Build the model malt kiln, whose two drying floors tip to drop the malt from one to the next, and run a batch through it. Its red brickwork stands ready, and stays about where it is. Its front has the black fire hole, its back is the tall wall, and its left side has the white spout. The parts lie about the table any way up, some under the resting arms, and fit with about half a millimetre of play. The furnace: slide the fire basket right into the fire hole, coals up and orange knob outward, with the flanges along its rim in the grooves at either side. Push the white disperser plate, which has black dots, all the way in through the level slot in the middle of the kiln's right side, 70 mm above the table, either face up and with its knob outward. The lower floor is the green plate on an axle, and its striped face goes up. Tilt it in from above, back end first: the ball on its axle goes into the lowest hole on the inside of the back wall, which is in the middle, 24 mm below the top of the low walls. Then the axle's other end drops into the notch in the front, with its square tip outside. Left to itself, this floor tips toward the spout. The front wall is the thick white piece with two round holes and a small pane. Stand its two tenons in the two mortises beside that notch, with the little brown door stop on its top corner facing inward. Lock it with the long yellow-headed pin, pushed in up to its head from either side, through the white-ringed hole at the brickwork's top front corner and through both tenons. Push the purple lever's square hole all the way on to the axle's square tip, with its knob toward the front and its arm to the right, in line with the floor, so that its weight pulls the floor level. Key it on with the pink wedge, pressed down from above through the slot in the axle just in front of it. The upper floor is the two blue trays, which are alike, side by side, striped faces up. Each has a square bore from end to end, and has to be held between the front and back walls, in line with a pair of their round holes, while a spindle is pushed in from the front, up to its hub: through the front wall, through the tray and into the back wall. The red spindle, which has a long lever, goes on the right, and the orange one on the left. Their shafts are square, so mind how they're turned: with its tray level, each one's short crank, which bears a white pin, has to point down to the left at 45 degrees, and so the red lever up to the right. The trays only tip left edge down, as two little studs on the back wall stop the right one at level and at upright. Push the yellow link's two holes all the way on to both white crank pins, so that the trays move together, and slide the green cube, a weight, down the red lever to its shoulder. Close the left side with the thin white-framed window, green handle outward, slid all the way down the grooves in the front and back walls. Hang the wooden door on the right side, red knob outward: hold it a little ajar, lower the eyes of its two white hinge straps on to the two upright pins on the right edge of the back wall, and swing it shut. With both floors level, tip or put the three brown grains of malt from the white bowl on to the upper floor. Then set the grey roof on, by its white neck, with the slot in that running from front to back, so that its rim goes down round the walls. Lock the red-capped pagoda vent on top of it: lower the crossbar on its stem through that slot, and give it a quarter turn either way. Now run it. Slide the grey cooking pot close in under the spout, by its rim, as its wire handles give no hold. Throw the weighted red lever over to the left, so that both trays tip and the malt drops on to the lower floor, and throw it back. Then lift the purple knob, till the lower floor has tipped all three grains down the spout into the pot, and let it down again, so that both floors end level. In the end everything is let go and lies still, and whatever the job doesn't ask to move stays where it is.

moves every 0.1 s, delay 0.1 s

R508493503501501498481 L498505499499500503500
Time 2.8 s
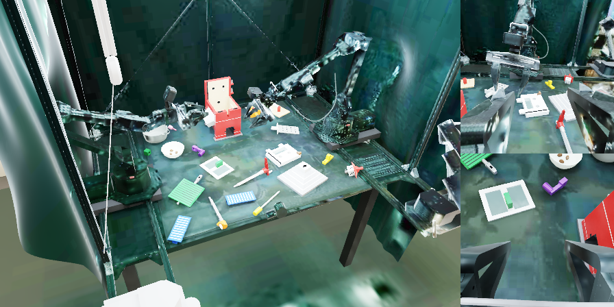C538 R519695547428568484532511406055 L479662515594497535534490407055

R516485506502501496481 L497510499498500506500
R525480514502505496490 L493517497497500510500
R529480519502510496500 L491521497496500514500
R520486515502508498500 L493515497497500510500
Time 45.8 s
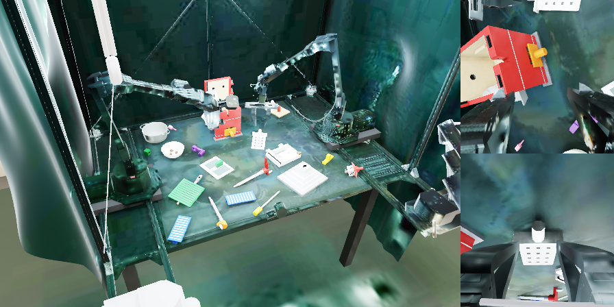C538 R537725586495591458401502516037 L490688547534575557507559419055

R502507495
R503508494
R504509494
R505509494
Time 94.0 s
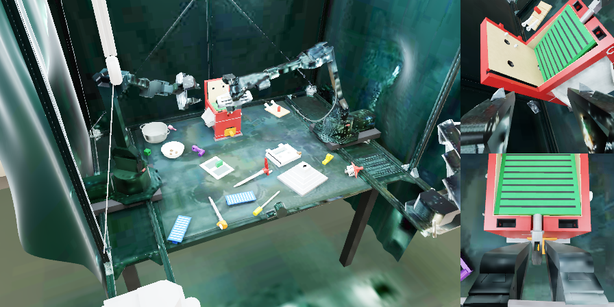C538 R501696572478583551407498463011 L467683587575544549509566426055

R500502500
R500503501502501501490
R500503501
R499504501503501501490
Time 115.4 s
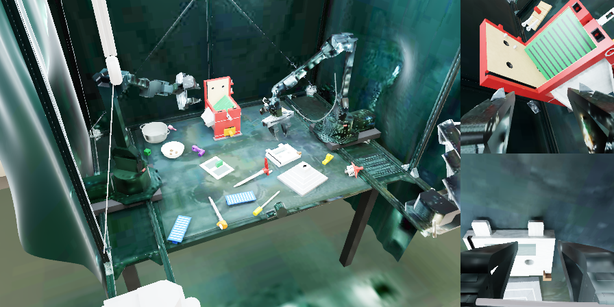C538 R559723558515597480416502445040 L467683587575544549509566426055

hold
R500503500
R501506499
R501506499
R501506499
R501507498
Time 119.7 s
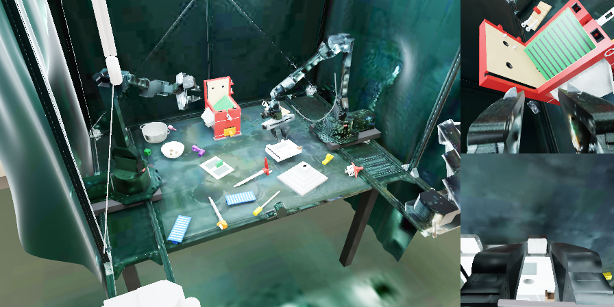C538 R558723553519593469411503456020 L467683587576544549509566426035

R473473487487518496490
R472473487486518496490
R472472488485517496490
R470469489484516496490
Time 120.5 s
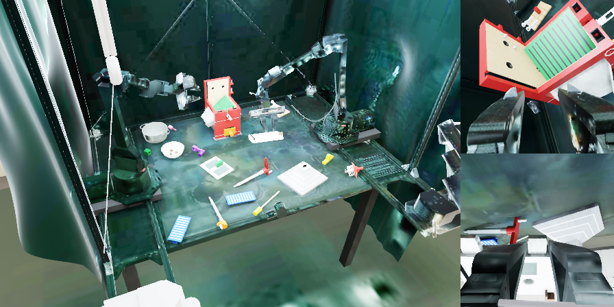C538 R542704543514573433401508488020 L467683587575544549509566426035

R468458497482512497490 L510486488499503495500
R476468500487509499490 L509485489499503495500
R476466502486508500490 L516476478498506492500
R473459502483509499490 L522467467496509489500
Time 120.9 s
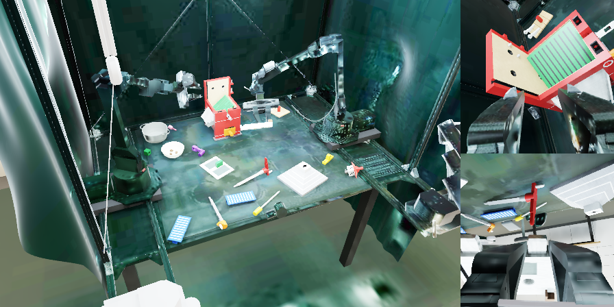C538 R535694542509559420401511497020 L469678584579540546512564424035

R470450505480510499490 L526459456496512488500
R470446508479510500490 L526459451495513487500
R472444512479508501490 L523460448494513488500
R474443514479507502490 L520461447494514488500
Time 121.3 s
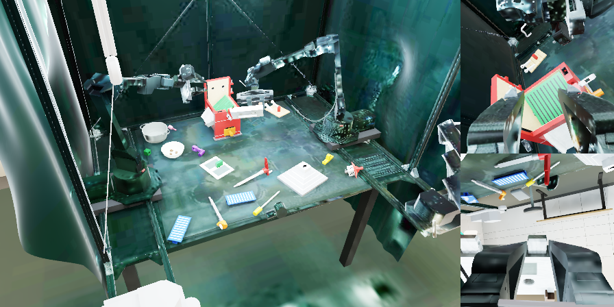C538 R526679543503539408401515503020 L478663569590528533512557419035

R480452514483505503490 L516469451494513491500
R485461513487504503490 L512475457494512493500
R489468511489502503490 L510479461495510494500
R492476508493502503490 L507488473497507496500
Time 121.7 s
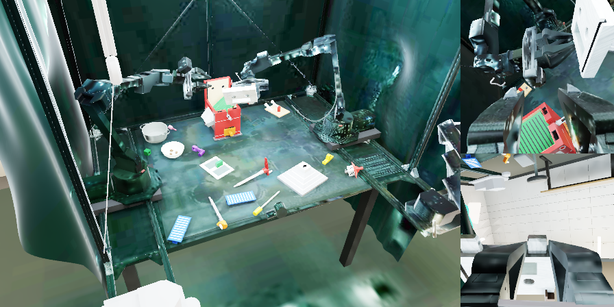C538 R521668546500522403401515504020 L482651554596519519507551414035

R494483506496502502490 L508490473496507497500
R495487505498502502490 L509489473495508497500
R496488505498502502490 L509489471496508497500
R496489505499502503490 L508491475497507497500
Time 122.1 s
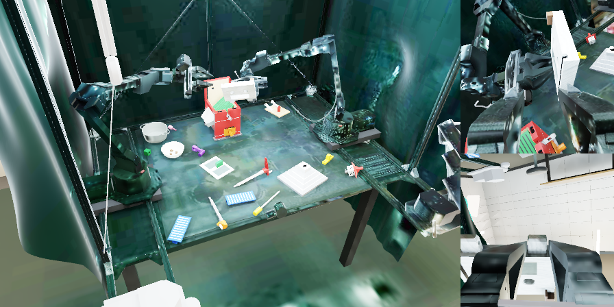C538 R521666546499520402401515504020 L485646546598516511502547412035

R496489505499502503490 L506495483497505498500
R498491503 L510500490497504499500
R499494502 L513503495
R500495500 L514503497
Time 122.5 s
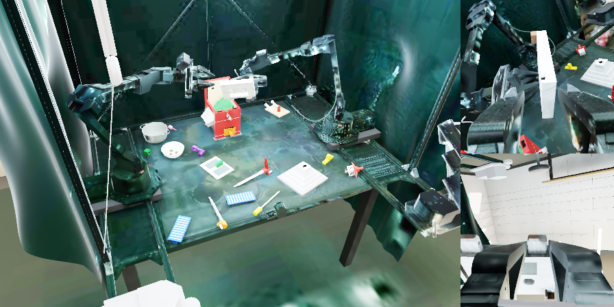C538 R520664547498519402401514505020 L487645541599514506499546411035

R501496500 L513503499
R501497500 L512501500
R501498500 L511501501
L512501500
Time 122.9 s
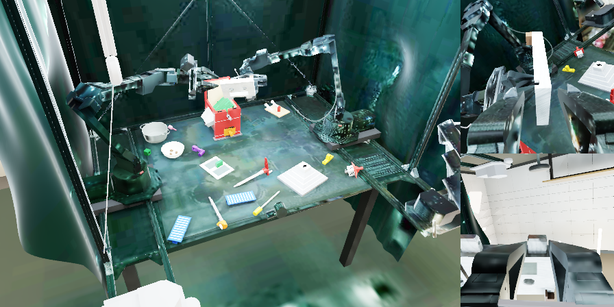C538 R520664547497519402401513505020 L490645541599514506499544410035

L510500500
L508500500
L505500501
L504500501
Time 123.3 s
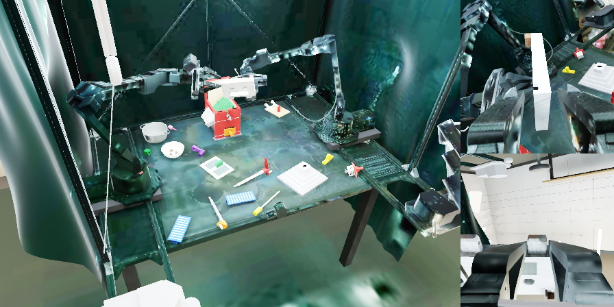C538 R520664547497519402401513505020 L492645540599514506499544410035

L504500500
L504500500
L502501500
hold
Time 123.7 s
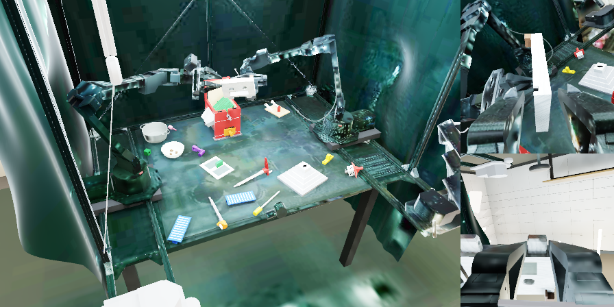C538 R520664548497519402401513505020 L493645541599514505499545410035

hold
hold
hold
L503500501
L506501501
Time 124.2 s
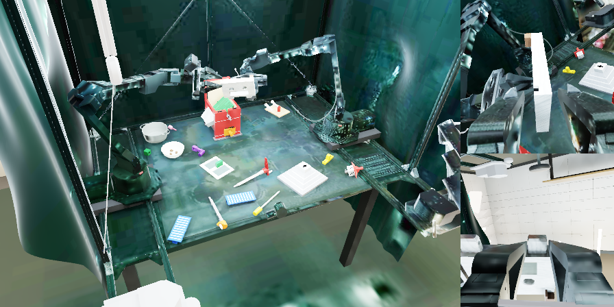C538 R520663548497519402401513505020 L493646541599514505498545411035

L507501500
L507501500500501499500
L507501500
L507501500
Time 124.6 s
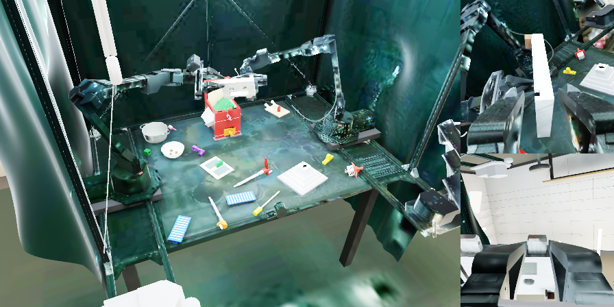C538 R520663548497519402401513505020 L496646541599513505498545411035

L507501499
L508500499500501499500
L507501500
L507501500
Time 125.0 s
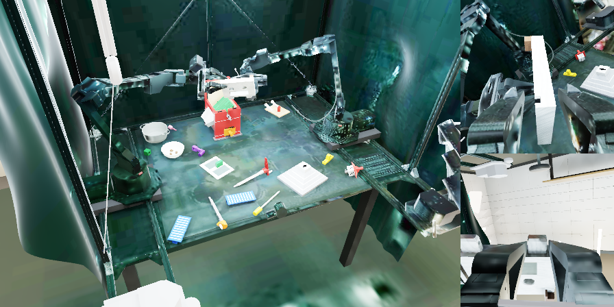C538 R520663548497519402401513505020 L498646541599513504498545411035

L507501500
L507502500
L507501499
L507500499
